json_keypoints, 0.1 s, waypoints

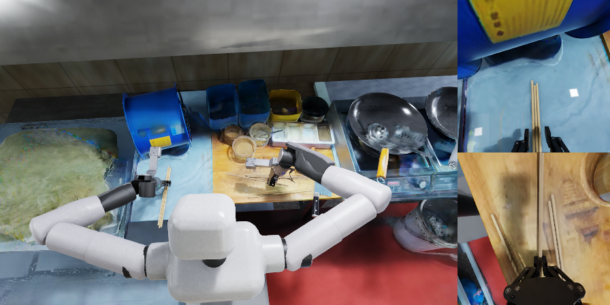R 370 -237 29, 5 16 -99, 96 -28 0, 5. L 391 247 35, 42 -4 -91, -9 -100 0, 29. Camera -137 -46 1193, 50 -1 -87, -5 -100 -2
{"right": {"points": [363.5, -256.0, 147.3, 357.8, -233.1, 29.0, 381.7, -240.1, 29.1]}, "left": {"points": [341.0, 252.4, 144.2, 388.9, 223.0, 35.4, 393.4, 271.8, 35.2]}}

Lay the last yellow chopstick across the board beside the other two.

{"right": {"points": [362.9, -271.3, 147.3, 359.3, -248.8, 29.0, 378.5, -254.5, 29.1]}, "left": {"points": [341.2, 252.8, 144.1, 388.9, 223.8, 35.1, 393.2, 272.3, 34.9]}}
